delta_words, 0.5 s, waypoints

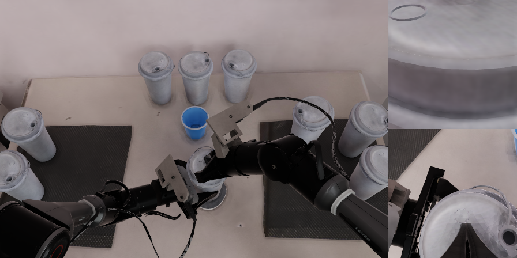R 12 674 327, -51 78 36, 77 22 60, 0. L 3 774 326, 85 36 37, 40 -2 -91, 69. Camera 848, -3 86 52, 100 3 0

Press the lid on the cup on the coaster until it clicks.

R left 1 up 29 away 5 tipaway 2 tipleft 1 L tipaway 0 close 5
